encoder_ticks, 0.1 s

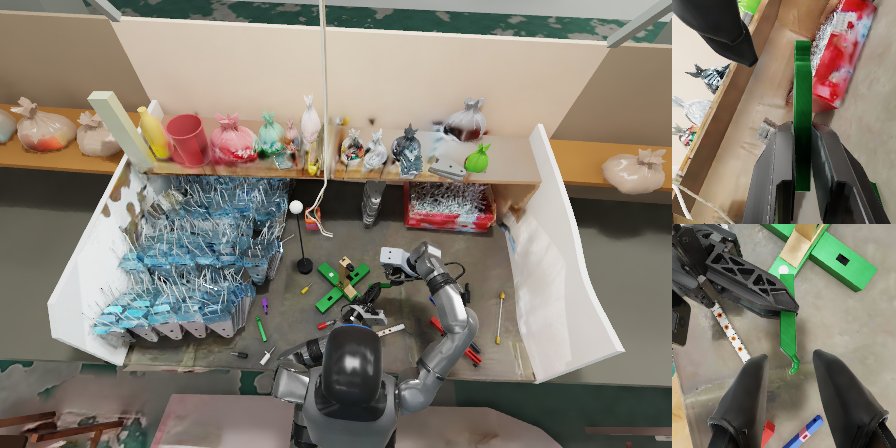R joints -141 -58 126 19 71 25 76, 309 -105 194, -2 42 -91, 99 -11 -7, 27. L joints -34 17 -52 -19 49 35 -1, 308 -69 139, 81 -57 11, -13 -36 -92, 10. Camera -134 31 1120, 56 4 -83, 7 -100 1
448,1393,3483,2269,2856,2334,2917,27,1663,2246,1455,1829,2602,2444,2039,10

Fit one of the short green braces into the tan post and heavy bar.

449,1393,3483,2269,2855,2334,2917,28,1611,2288,1397,1815,2526,2503,2095,0
